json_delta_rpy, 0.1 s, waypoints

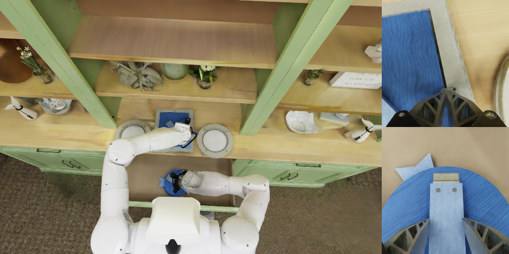R 296 49 70, 19 37 -91, 90 -44 1, 40. L 590 -13 229, 49 -9 -87, -19 -98 0, 0. Camera 41 -38 1353, 46 1 -89, 4 -100 1

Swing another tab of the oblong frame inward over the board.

{"right": {"position": {"x": -1.3, "y": -3.0, "z": 10.8}, "rotation": {"roll": 0.5, "pitch": 0.5, "yaw": -1.4}, "grip": 0.30}, "left": {"position": {"x": 0.4, "y": 1.4, "z": 3.2}, "rotation": {"roll": 0.0, "pitch": 0.2, "yaw": 0.2}}}
